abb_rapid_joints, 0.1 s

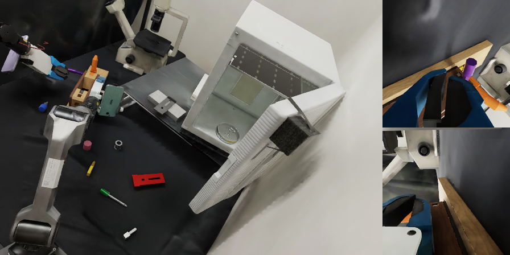R joints 34 135 -85 6 -32 -135, 613 104 80, 85 46 -25, -23 -8 -97, 0. L joints 4 99 -70 -19 30 39, 515 213 72, 68 -16 -72, 70 45 56, 0. Camera -174 -509 867, 74 13 -66, 47 -80 37
T_ROB_R: MoveAbsJ [33.8,135.0,-84.6,5.6,-32.4,-135.1], vmax, fine, tool0;
T_ROB_R: g_MoveTo 0.0;
T_ROB_L: MoveAbsJ [4.0,99.3,-70.4,-18.7,30.5,39.4], vmax, fine, tool0;
T_ROB_L: g_MoveTo 0.0;

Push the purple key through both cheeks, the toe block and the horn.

T_ROB_R: MoveAbsJ [33.3,134.9,-84.4,4.7,-32.0,-134.5], vmax, fine, tool0;
T_ROB_L: MoveAbsJ [7.3,101.1,-73.2,-17.4,32.7,40.1], vmax, fine, tool0;
